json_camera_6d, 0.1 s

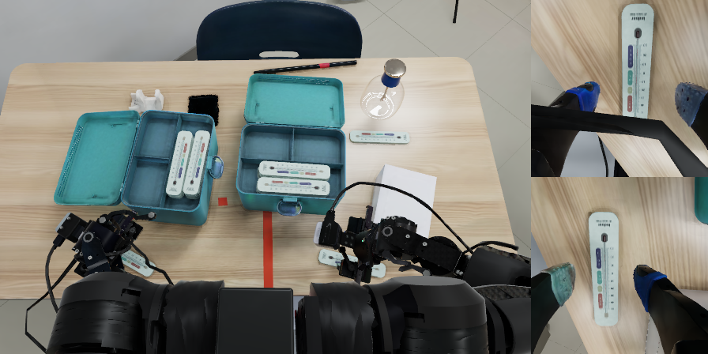R 159 156 829, -24 29 93, 25 -91 34, 46. L -310 153 835, -22 24 94, 48 -82 32, 62. Camera 888, -1 -37 -93
{"right": {"position": [0.159, 0.156, 0.829], "rotation": [-0.938, -0.312, -0.151, 0.246, -0.906, 0.345], "gripper": 0.046}, "left": {"position": [-0.310, 0.153, 0.835], "rotation": [-0.848, -0.526, -0.067, 0.481, -0.816, 0.320], "gripper": 0.062}}

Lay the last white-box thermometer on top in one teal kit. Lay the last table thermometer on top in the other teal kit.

{"right": {"position": [0.159, 0.159, 0.832], "rotation": [-0.937, -0.318, -0.144, 0.252, -0.902, 0.351], "gripper": 0.046}, "left": {"position": [-0.308, 0.154, 0.838], "rotation": [-0.856, -0.513, -0.066, 0.469, -0.824, 0.319], "gripper": 0.063}}
